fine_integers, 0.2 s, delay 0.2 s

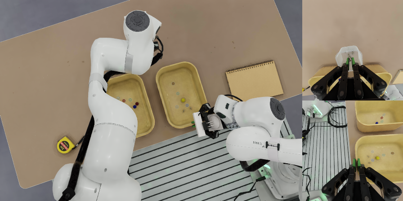R 270 -112 65, 12 57 -81, 99 -5 11, 5. L 588 -6 64, 0 0 -100, -12 -99 0, 7. Camera 258 66 1251, 13 -4 -99, -33 -94 0
26971,-11159,6478,-19209,-18992,-7302,506,58828,-619,6354,31314,-1890,-58,701

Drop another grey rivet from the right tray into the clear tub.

26984,-11170,6494,-19222,-19006,-7284,5,57470,-1297,8479,31362,-1766,-190,2201
